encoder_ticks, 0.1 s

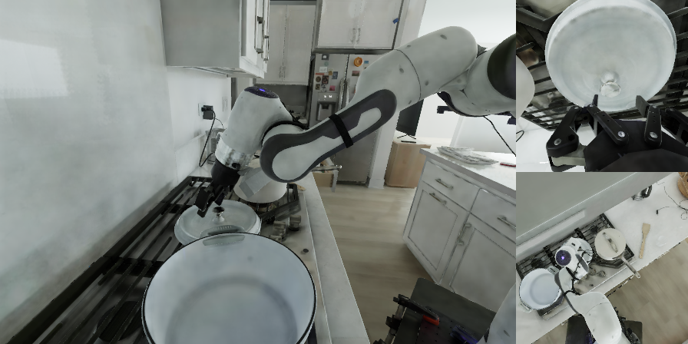R joints -23 21 48 -109 -32 146 26, 664 261 106, 40 13 -91, -28 96 1, 70. Camera 196 586 426, 63 -69 -35, -73 -68 3
1790,2292,2592,807,1679,3706,2340,70

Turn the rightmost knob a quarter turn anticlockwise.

1692,2189,2659,737,1787,3711,2261,70
